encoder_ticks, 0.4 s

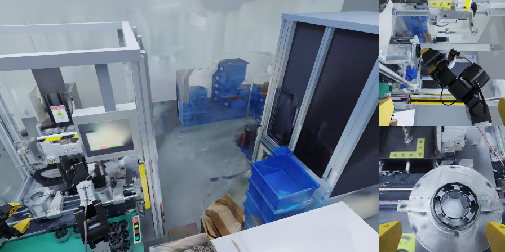R joints 14 104 92 -34 12 10, 496 -139 222, 71 -3 -70, -2 -100 3, 77. L joints 2 59 31 27 45 -91, 325 126 288, 74 -68 -2, 3 0 100, 94. Camera -448 -399 1104, 81 -24 -53, -29 -96 0
2210,3235,3099,1665,2189,2156,77,2073,2720,2399,2358,2561,1014,94

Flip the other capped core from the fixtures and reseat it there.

2190,3271,3162,1653,2151,2145,78,2073,2720,2399,2358,2561,1014,94
